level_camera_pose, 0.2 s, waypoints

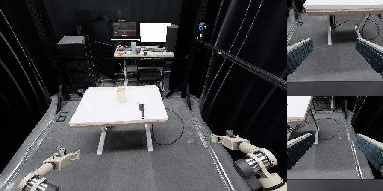R 435 634 519, 2 61 80, 100 -1 -2, 76. L -421 735 481, 1 61 79, 100 -2 0, 76. Base. Camera 826, 0 56 83, 100 0 0
R609659380502561580600499498076 L395684370501561579600498500076 B500500500

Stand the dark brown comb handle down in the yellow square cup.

B530498472
